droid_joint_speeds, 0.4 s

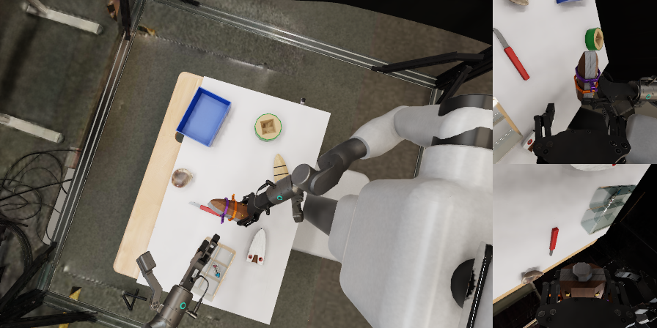R joints -10 19 -39 -124 -112 -33 39, 319 48 158, 55 58 -60, -17 78 60, 59. L joints -74 57 93 -81 -91 61 -46, 386 137 225, -19 -78 -60, -38 -50 78, 72. Camera 325 -62 927, 2 -6 -100, -97 -25 -1

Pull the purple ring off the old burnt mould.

[0.21, -0.08, -0.26, 0.09, -0.20, -0.12, 0.16, 0.76, -0.20, -0.01, 0.28, 0.00, -0.12, -0.10, -0.01, 0.00]
